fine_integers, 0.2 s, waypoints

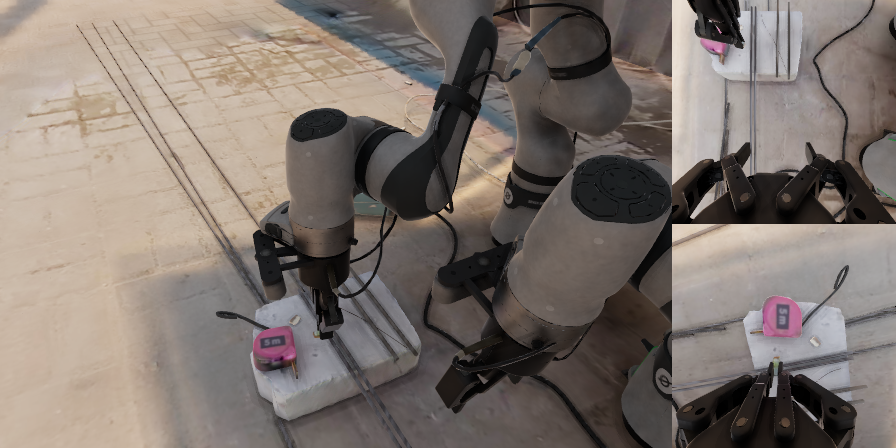R 495 28 122, 0 3 -100, 5 -100 -3, 11. L 332 228 191, 5 -20 -98, -97 -26 0, 89. Camera 586 575 742, -16 -79 -60, -98 20 0
49472,2826,12240,-31070,-725,-30,1099,33190,22835,19106,23832,-18290,2494,8920

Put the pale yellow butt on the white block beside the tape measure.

51344,3094,9365,-31405,-382,1,3,33195,22802,19123,23789,-18333,2456,8902
